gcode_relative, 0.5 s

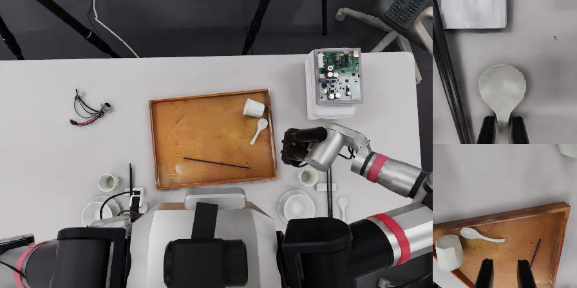R 219 -260 135, 4 23 -97, -99 16 0, 23. L -45 266 19, 0 0 -100, 0 -100 0, 13. Camera 187 -27 1106, 5 0 -100, -2 -100 0

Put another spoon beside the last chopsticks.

T1 G91 G1 X0.0 Y0.0 Z0.0 A0.0 B0.0 C0.0 S22.8
T2 G91 G1 X0.0 Y0.0 Z0.0 A0.0 B0.0 C0.0 S28.5
